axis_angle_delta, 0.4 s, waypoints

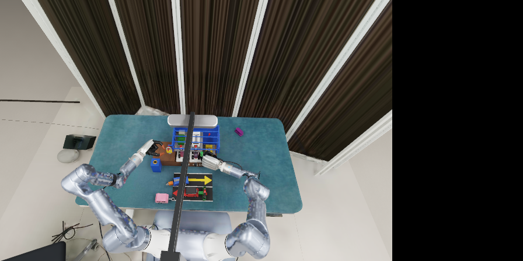R 521 -87 109, 69 2 -73, -2 100 0, 40, tips -23 94 112, -39 127 134, -34 77 77, -48 82 64, -65 80 58. L 455 174 253, 1 -93 -36, 100 3 -4, 21, tips -6 101 113, 12 116 145, 13 82 72, 32 78 72, 49 80 66. Camera -93 -35 1273, 56 3 -82, 5 -100 0

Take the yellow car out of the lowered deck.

right position: -4.6 -0.2 0.9; rotation: 0.04 -1.00 0.05 0.5; gripper: 2.7
left position: -0.1 0.0 -0.1; rotation: -0.41 0.91 -0.02 0.2; gripper: 2.9; thumb: 0.0 0.0 -0.1; index: 0.0 -0.1 0.0
